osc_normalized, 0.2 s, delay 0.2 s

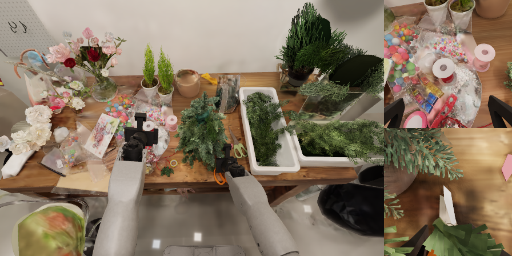R 551 -85 25, 62 16 -77, 11 -99 -11, 43. L 606 276 241, 81 6 -59, -2 -99 -13, 89. Base. Head 0 57. Camera 159 58 949, 54 1 -84, 0 -100 -1

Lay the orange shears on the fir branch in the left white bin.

[0.007, -0.002, -0.007, 0.001, -0.004, 0.000, 0.10, 0.000, 0.000, 0.000, 0.000, 0.000, 0.000, -0.99, 0.000, 0.000, 0.000, 0.000, 0.000]
